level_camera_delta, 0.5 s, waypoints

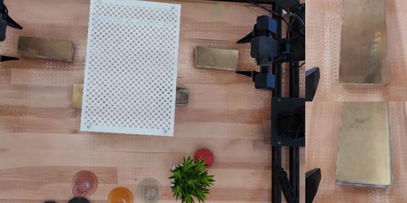R 310 798 178, -62 78 3, 5 0 100, 79. L -286 789 203, 61 79 -5, -8 0 -100, 77. Camera 846, 8 99 7, 100 -8 0

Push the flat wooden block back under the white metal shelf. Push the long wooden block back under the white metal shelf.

R480526499499503501462 L519526499501501500457
